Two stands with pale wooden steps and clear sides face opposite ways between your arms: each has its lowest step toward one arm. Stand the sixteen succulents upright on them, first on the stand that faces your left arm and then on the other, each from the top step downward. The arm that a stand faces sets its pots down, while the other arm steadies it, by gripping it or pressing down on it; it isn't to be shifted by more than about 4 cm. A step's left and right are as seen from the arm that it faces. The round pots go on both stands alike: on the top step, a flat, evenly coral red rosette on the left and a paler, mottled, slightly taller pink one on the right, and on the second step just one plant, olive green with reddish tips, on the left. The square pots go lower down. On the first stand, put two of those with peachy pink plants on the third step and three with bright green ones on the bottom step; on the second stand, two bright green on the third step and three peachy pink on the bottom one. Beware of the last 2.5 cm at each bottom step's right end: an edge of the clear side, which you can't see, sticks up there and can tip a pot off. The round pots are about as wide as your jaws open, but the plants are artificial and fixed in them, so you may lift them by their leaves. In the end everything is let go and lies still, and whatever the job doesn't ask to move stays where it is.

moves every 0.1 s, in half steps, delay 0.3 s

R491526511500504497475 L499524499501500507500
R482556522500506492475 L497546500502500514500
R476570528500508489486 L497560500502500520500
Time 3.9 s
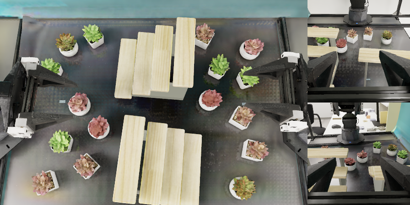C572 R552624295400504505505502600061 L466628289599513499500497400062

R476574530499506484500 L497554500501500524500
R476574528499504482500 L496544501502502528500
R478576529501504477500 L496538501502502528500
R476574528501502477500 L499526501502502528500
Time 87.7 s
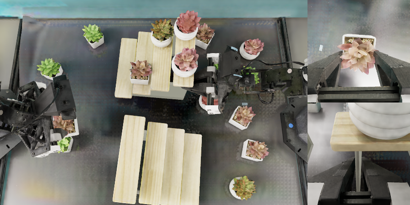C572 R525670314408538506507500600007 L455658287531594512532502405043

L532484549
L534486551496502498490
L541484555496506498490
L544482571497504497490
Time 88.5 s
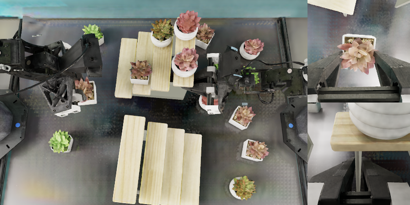C572 R525670314408538506507500600007 L466652306531595509522502402043

L534488553
L535492552496500498490
L542492557499506499490
L546492569499506499490
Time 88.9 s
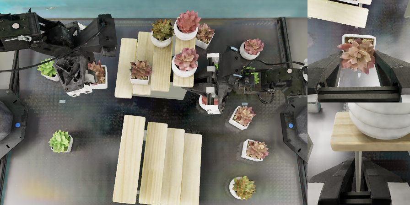C572 R525670314408538506507500600007 L473650316531595507516501401043

L535492558
L539496556496500496490
L546498561497504497490
L549502570497504497490
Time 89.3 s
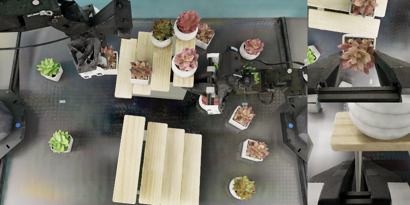C572 R525670314408538506507500600007 L480649326531595505511502401043

L535500552
L537512548497500497490
L545520551499504496490
L548524554499504496490
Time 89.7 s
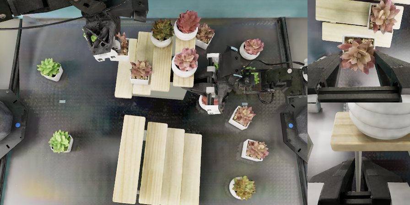C572 R525670314408538506507500600007 L487651335531595503507501400043

L533512541
L526516528497498494490
L525520518497498494490
L521524516499496496490
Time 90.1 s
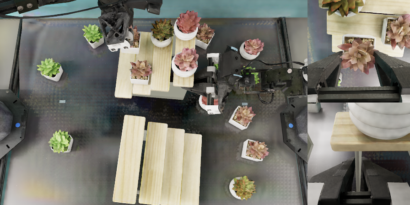C572 R525670314408538506507500600007 L493656343530595502503501400043

L519518515499496496490
L517512512500496494490
L515508510500496494490
L511500509500498494490
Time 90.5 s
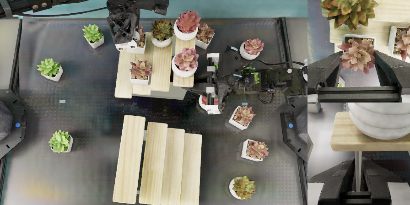C572 R525670314408538506507500600007 L496661344530595501503500400043

L510502505
L510504505
L510504505500496494490
L510502502499496496490
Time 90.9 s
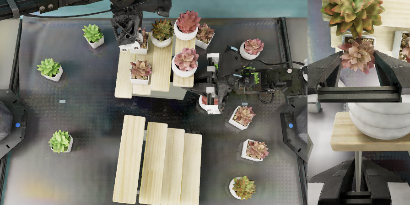C572 R525670314408538506507500600007 L498664345530595501503500400043

L508500500
L506496500
L504498499
L503498500
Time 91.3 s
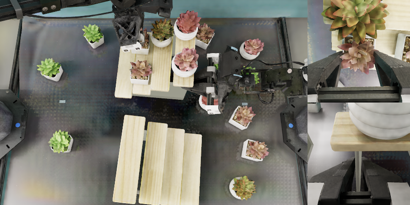C572 R525670314408538506507500600007 L498665346531595502503501400043

L504500499
L504498499
L504496502
hold
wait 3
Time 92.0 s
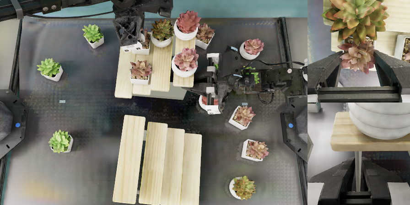C572 R525670314408538506507500600007 L499665346531595502504500400043

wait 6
L499500499500500500514
L500498500501500499509
L499500501501500499506
hold
hold
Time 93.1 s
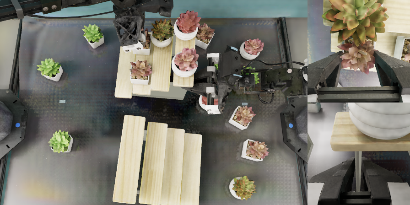C572 R525670314408538506507500600007 L499665346532595501505500400052

L497500497
L492468497
L484436498
L466436496
L451454494500502497500
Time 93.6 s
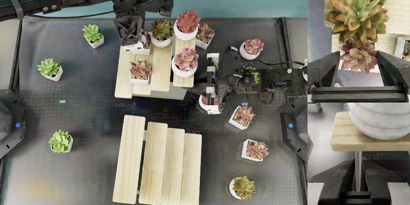C572 R525670314408538506507500600007 L499664346532595501504500400051

L429480495501502499510
L417502490500502500510
L418508489500502500506
L420512487499504499500
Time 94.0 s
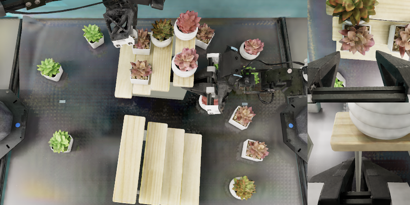C572 R525670314408538506507500600007 L491656344532595501503500400055

L418516489
L420514490500502500500
L418518489499502501500
L418520486499504501500
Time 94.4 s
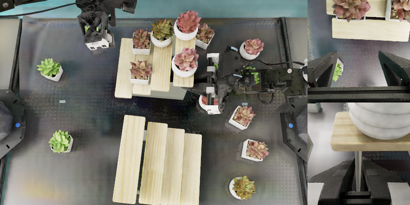C572 R525670314408538506507500600007 L477657342533594500500500400060

L420522487
L420522487499504501500
L418524486
L424524486496504501500
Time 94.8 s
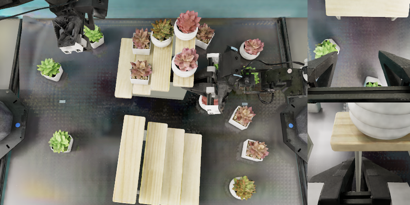C572 R525670314408538506507500600007 L463659340533594500498501400060

L423528485
L420528485496502501500
L423528482
L423530482496502501500
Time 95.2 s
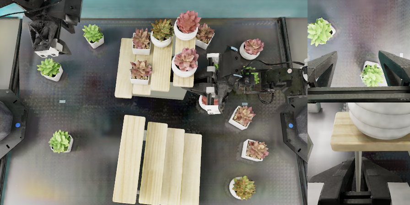C572 R525670314408538506507500600007 L449662338533594500495501400060

L424532481494502503500
L430530484494502503500
L448524486493500501500
L461524487493500501500
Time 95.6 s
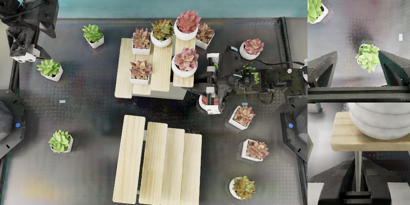C572 R525670314408538506507500600007 L436665336533594500493503400060

L466526488493500501500
L469528488493500501500
L475524488494498500500
L479522489494498500500
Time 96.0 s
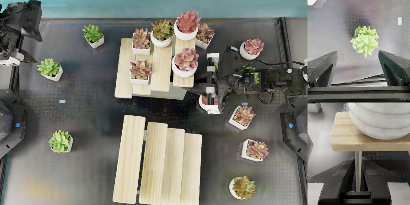C572 R525670314408538506507500600007 L427667335533595500492502400060

L486518491493500501500
L495520494493500501500
L502524493493500501500
L503528492493500501500
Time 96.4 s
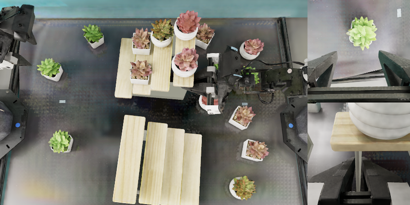C572 R525670314408538506507500600007 L424669334533594500492503400060

L506528492492500500500
L505524490492502500500
L503518492493502501500
L502514490493502501500
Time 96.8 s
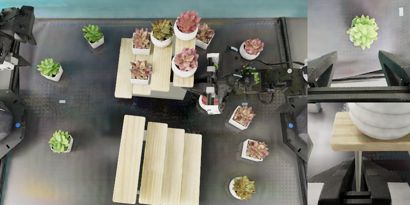C572 R525670314408538506507500600007 L424671334533594501494503400060

L502514490493502501500
L502514490491502503500
L502514490493502501500
L502510493494502500500
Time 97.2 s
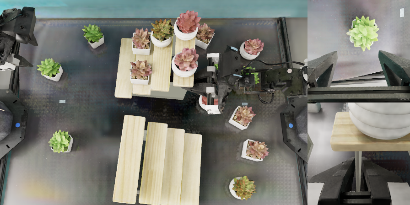C572 R525670314408538506507500600007 L424672334533594501493503400060

L500506494
L500504497
hold
hold
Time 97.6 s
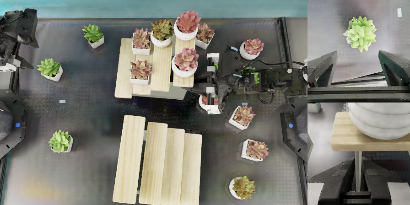C572 R525670314408538506507500600007 L424673333533594498492500400060

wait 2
L511526498
L523554495
L526558495
L523550495
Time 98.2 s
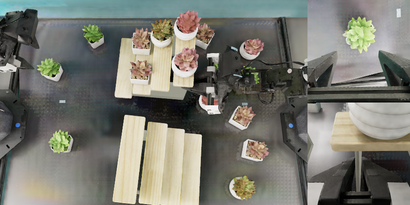C572 R525670314408538506507500600007 L425675333533594497493499400060

L519544496
L514536498
L510528499
L504514499500500500460
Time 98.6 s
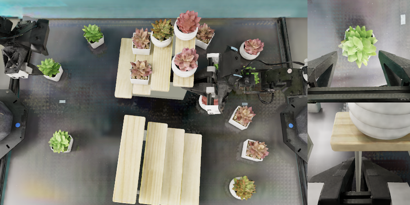C572 R525670314408538506507500600007 L429684332533594497493499400060

L503506497500500500460
L503502497501500501460
L501502499501502501460
L501502499501502501460
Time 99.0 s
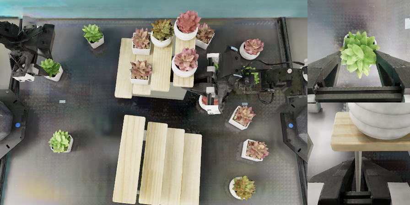C572 R525670314408538506507500600007 L430687332533594497493499400042

L500502497500502500460
L500488497
L500474497
L500438500
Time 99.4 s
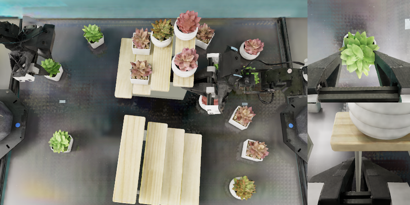C572 R525670314408538506507500600007 L430687332533594497493500400042

L504406507
L505426509
L503460509
L503482509
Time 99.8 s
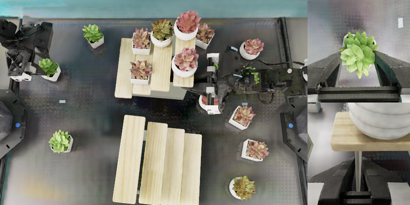C572 R525670314408538506507500600007 L430680331533594495493498400042

L504486510
L505488511
L505488511
L504490507
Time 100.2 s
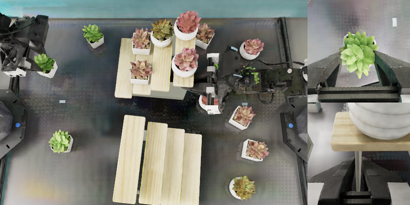C572 R525670314408538506507500600007 L429676331532595495492498400042

L503494503
hold
hold
hold
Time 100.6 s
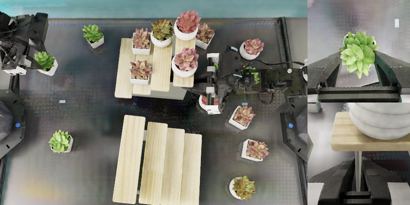C572 R525670314408538506507500600007 L430675332533594497492499400042

hold
L530494497500496500490
L558488492499492501490
L574486488501494501490
L577488488501494501490
L577488491503492500490
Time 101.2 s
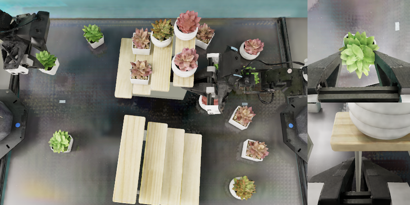C572 R525670314408538506507500600007 L434673332533594498496499400042

L580486491503490500490
L551492496
L554492496503496500490
L564490498500490500490
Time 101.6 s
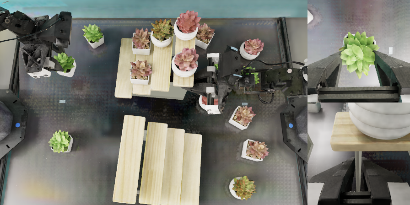C572 R525670314408538506507500600007 L448671329532595500503499400042

L579488494500490500490
L585490491503492500490
L584494493503490500490
L584496493504492499490
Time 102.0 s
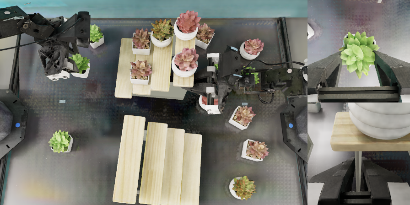C572 R525670314408538506507500600007 L459669327532595501508499400042

L578500495504494499490
L568506497
L557508499
L544506500
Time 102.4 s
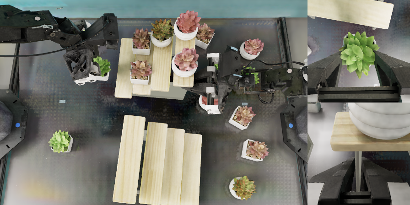C572 R525670314408538506507500600007 L474669325531595504515499401042

L531510501
L524512502
L518512505
L515510505
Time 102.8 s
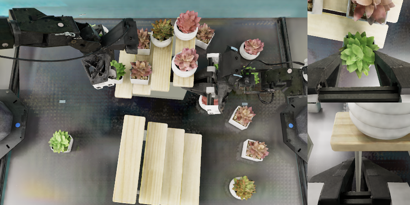C572 R525670314408538506507500600007 L482671324531595504515499401042

L514508503
L511510503
L508510503
L508510503
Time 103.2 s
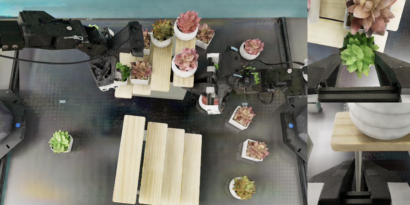C572 R525670314408538506507500600007 L484674324531595504515500401042

L506506503
L503502503
hold
hold
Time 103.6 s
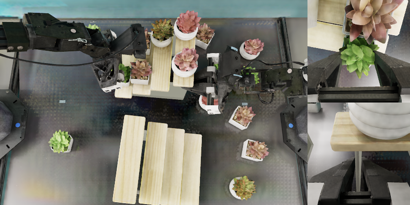C572 R525670314408538506507500600007 L485676324531595505515500401042

hold
hold
hold
hold
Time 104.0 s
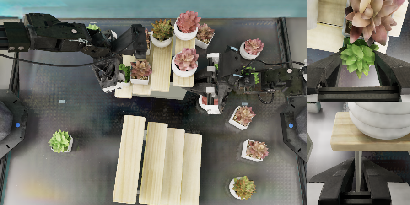C572 R525670314408538506507500600007 L486676325532595505515500401042

L501504499
L503508497
L503508497500500500514
L501506499500500500509
L499506499499500501507
L497504500
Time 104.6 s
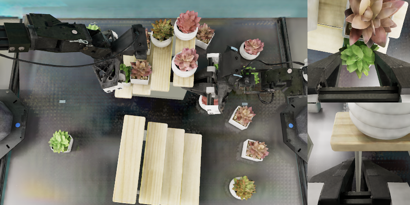C572 R525670314408538506507500600007 L486676324533594505515501401043

L499504499
L499504499
L492472500
L487436498
L476432484501496499500
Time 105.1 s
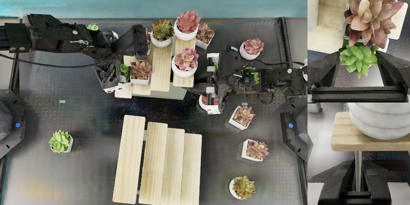C572 R525670314408538506507500600007 L486676324532594505515500401051

L467444471502492496500
L452470452501492499510
L442486442501492501510
L440494439501490501506
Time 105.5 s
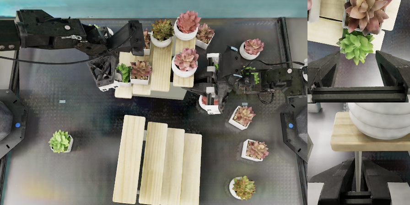C572 R525670314408538506507500600007 L482668322531595505518500402051

L440496439501490501500
L438498440501490501500
L440502444501490501500
L441504443500488503500
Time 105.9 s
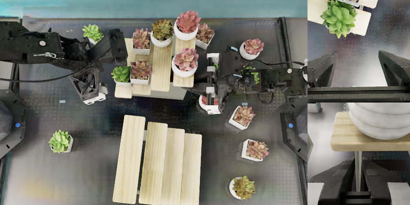C572 R525670314408538506507500600007 L473666311531595508525500403060

L441504443501488504500
L440506441501490504500
L438508443501490504500
L437512444501490504500
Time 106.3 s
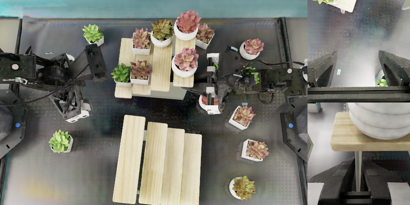C572 R525670314408538506507500600007 L463666301530595510534499406060

L440512444503490506500
L441512446504492504500
L441514449504492504500
L446514454504494504500
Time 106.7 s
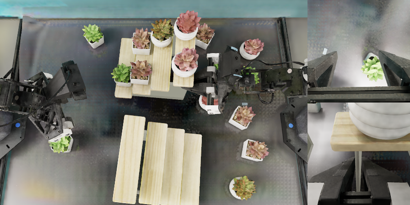C572 R525670314408538506507500600007 L453666290528595511542498409060

L460512469504496504500
L470514476
L474516481
L475516482
